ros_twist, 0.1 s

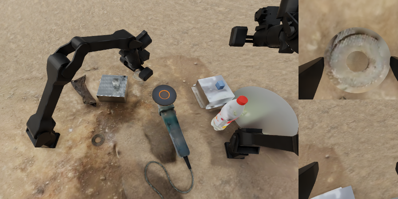R 345 -386 288, 76 1 -65, 0 -100 -1, 86. L 368 41 37, 14 -14 -98, -68 -73 1, 72. Camera -167 -40 659, 52 2 -85, 5 -100 0

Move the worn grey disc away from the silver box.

right_twist: {linear: {x: 0.000, y: 0.000, z: 0.000}, angular: {x: 0.00, y: 0.00, z: 0.00}}
right_gripper: {position: 0.086}
left_twist: {linear: {x: -0.002, y: -0.007, z: 0.001}, angular: {x: 0.00, y: 0.00, z: 0.00}}
left_gripper: {position: 0.066}
